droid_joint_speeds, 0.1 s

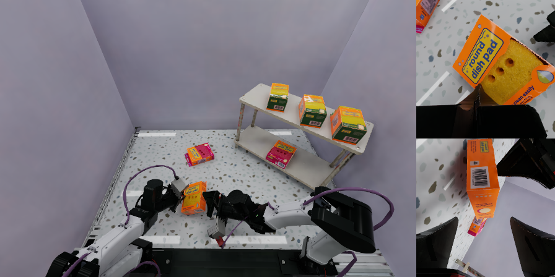R joints 62 92 31 34 -7 -102, 215 60 87, 32 83 -45, 2 47 88, 86. L joints -16 54 13 7 25 21, 237 176 57, 61 -61 -51, -74 -68 -6, 0. Camera -120 45 809, 70 2 -72, 1 -100 -2

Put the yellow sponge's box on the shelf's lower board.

[0.00, 0.23, 0.18, 0.03, 0.00, 0.00, 0.02, 0.00, 0.00, 0.00, 0.00, 0.00, 0.00, 1.00]
